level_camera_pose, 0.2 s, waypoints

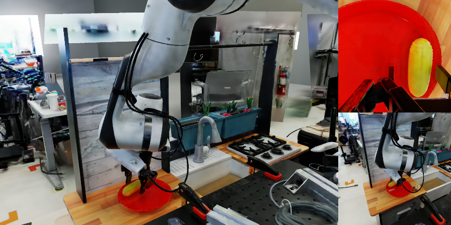R -118 488 755, -19 97 15, -79 -24 56, 62. Camera 517, 0 28 96, 100 0 0
R470622439481597515421476556062

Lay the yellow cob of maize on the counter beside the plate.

R469623440479597515421474556062
